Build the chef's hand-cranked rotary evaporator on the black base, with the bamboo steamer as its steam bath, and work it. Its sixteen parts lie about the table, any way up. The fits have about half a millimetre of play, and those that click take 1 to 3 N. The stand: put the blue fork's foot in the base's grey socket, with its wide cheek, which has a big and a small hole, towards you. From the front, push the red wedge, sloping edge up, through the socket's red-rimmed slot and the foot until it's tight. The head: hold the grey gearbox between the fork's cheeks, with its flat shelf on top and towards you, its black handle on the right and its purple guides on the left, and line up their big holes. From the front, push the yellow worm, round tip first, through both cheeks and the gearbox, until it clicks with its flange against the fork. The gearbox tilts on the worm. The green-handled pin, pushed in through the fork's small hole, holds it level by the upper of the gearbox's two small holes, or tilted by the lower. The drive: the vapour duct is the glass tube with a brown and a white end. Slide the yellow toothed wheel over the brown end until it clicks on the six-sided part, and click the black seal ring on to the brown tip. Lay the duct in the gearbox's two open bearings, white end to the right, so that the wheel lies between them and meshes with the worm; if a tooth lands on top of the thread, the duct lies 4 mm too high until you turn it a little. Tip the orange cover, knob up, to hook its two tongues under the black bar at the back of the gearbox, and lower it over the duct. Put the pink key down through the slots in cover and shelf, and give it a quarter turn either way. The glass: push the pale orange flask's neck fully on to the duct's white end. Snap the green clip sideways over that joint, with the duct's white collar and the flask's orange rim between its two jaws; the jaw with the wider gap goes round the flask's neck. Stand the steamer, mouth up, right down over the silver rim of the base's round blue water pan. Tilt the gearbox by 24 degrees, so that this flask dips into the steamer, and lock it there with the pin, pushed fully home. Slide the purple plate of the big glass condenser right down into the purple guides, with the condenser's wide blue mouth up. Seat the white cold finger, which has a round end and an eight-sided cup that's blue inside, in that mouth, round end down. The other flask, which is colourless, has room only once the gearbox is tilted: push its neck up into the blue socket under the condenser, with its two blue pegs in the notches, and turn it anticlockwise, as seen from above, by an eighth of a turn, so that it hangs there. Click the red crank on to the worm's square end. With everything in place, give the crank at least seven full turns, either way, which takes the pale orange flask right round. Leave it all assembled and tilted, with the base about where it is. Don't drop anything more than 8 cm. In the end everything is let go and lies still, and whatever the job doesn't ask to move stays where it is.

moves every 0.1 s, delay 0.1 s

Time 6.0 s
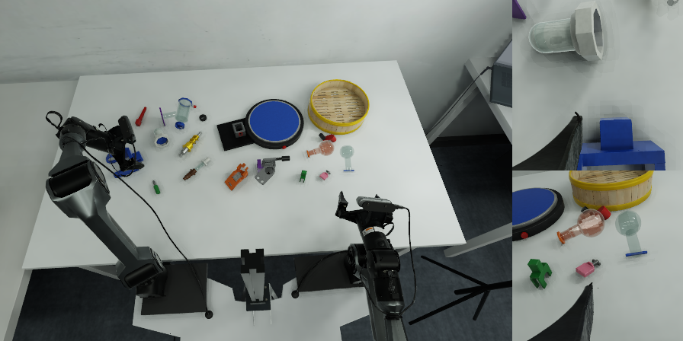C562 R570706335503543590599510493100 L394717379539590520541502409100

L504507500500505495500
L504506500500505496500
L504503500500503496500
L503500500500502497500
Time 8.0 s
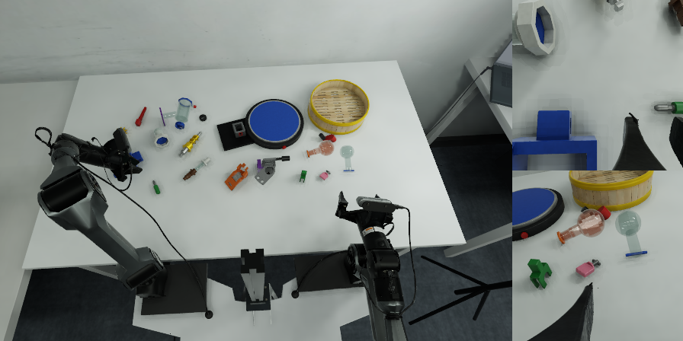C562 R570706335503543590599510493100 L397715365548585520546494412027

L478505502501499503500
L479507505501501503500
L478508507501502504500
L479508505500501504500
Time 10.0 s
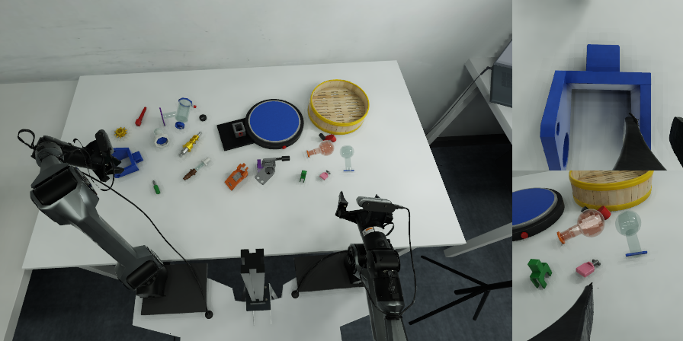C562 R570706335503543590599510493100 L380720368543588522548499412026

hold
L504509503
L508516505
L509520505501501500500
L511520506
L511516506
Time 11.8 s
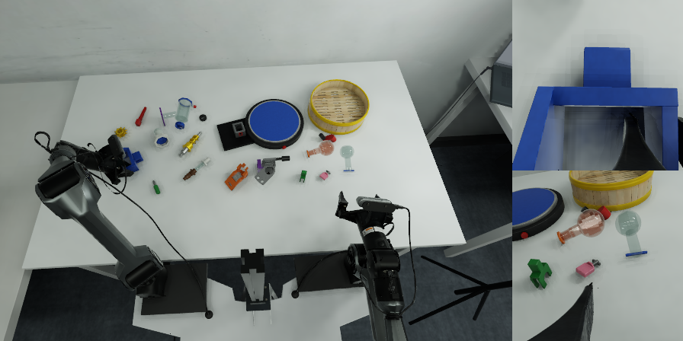C562 R570706335503543590599510493100 L384730370542588522547499412026

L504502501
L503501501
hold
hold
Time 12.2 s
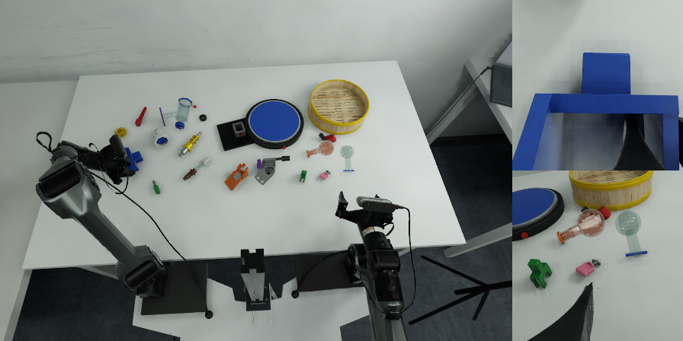C562 R570706335503543590599510493100 L385730371542588522547499412026

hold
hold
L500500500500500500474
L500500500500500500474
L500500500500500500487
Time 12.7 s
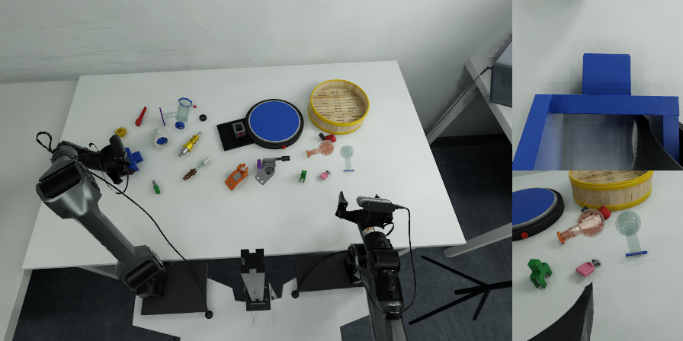C562 R570706335503543590599510493100 L385730371542588522547499412009

L500500500500500500492
L500500500500500500492
L500500500500500500492
L500496500
L501492499
L501482499
L501473499
L501475500
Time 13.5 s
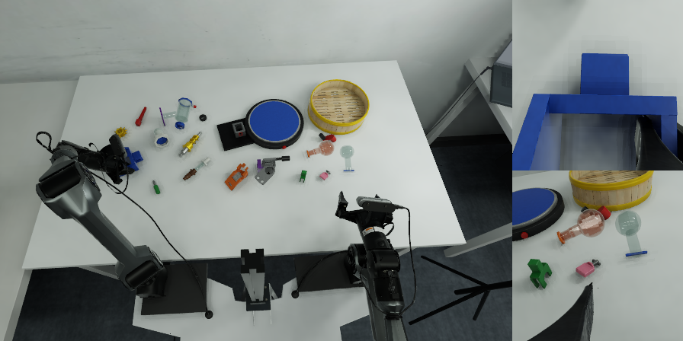C562 R570706335503543590599510493100 L385729371543588522548499412009

L499481501
L498488501
L498491501
L498491501
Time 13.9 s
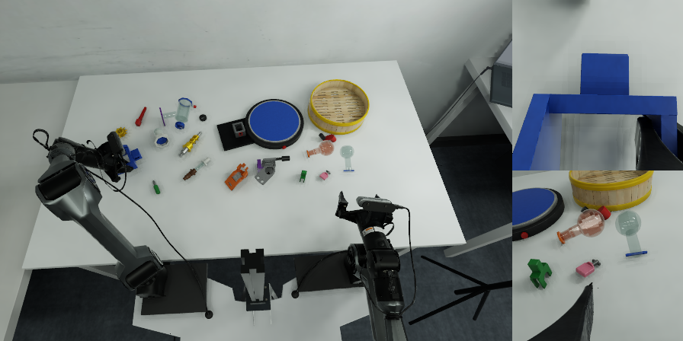C562 R570706335503543590599510493100 L386726370543588521548498412009

L498491501
L499493501
L499496500
hold
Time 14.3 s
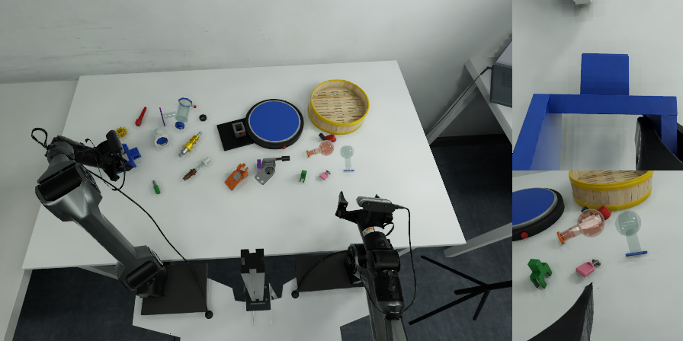C562 R570706335503543590599510493100 L385724371543588522547499412009

hold
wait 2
R499495514 L508496502498496498492
R498489527 L517493504497493496492
R498485530 L530489506494488493492
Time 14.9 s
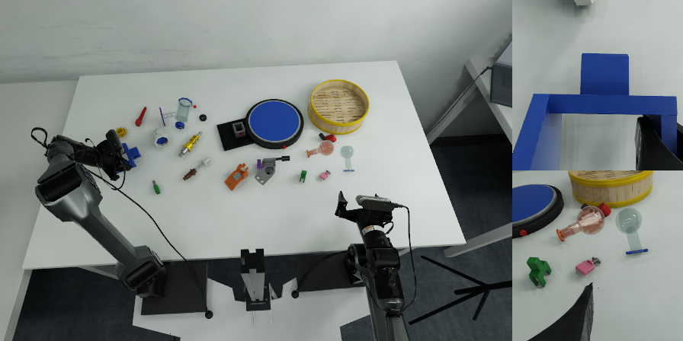C562 R570707337502546589599510493100 L386723371542588522550498413009

R499482527504500499500 L539487507493484490492
R499485518504501499500 L534490505494486491492
R499487515503501499500 L535490504493486490492
R499489514 L537489504492485489492
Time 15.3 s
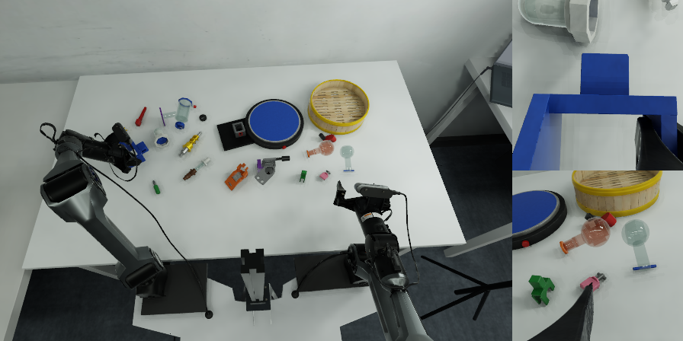C562 R569704343501545589599511494100 L397718374546586523561488422009

R500490511502500499500 L532491503493487491492
R500491508 L521495501496492494492
R500492505 L510499500498496496492
R500493504 L504501500
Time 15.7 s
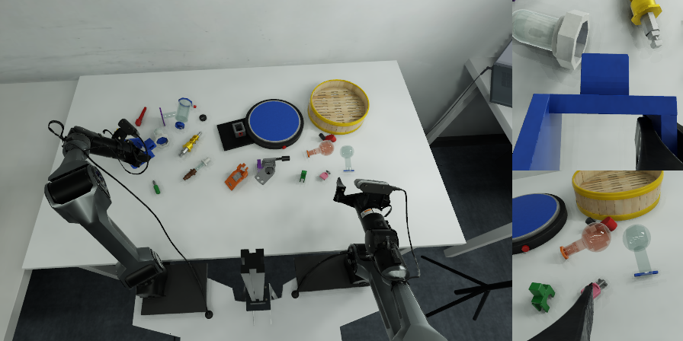C562 R569703345501545589599511494100 L404716375549584524568480430009

R500493504 L503502500
R500493504 L503502499
R500494503 L503502499
R500496502 L502502499
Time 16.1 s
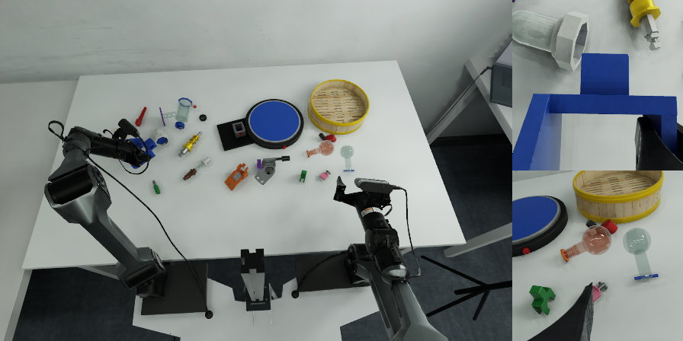C562 R569702346501544590599510494100 L404716375550583524568479430009

hold
hold
hold
hold
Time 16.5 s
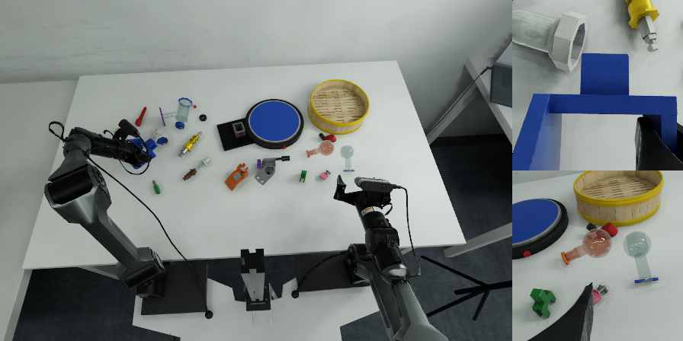C562 R569701346501544590599510494100 L405716375551583524568478430009

R501500502 L507497501498497498492
R501499504 L515494501496494496492
R501496510500499501500 L528488501493489493492
R501493515 L537482500491486490492
R501494512 L528485500493489492492
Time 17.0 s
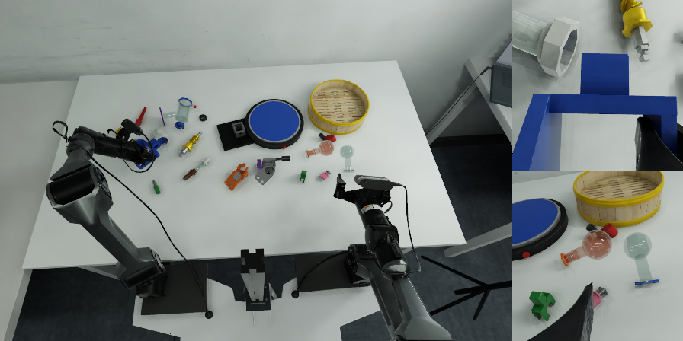C562 R569701348501544590599510494100 L410714375553581524572471437009

R495487518501497500500 L525487500493490493492
R495490513 L515492499496495496492
R496493509 L510494499498498498492
R499498502 L504496499
